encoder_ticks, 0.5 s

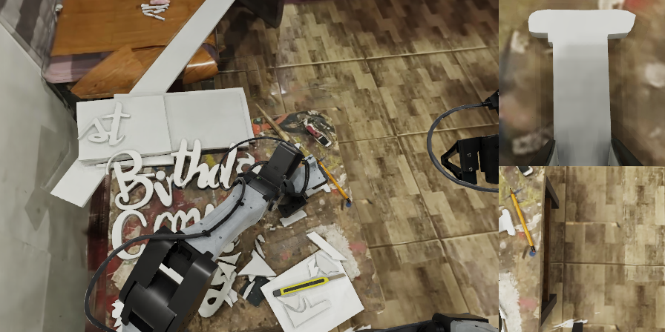R joints -12 77 99 -84 -7 -11, 277 -352 312, 48 1 -88, 0 -100 -1, 98. L joints -45 134 99 -23 15 23, 366 -117 14, 17 -54 -83, -95 -30 0, 27. Camera 91 54 800, 43 -7 -90, -17 -99 0
1906,2928,3171,1096,1971,1926,98,1533,3576,3173,1781,2219,2313,27

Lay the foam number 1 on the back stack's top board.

1906,2928,3171,1096,1971,1926,98,1574,3473,3181,1727,2216,2293,23
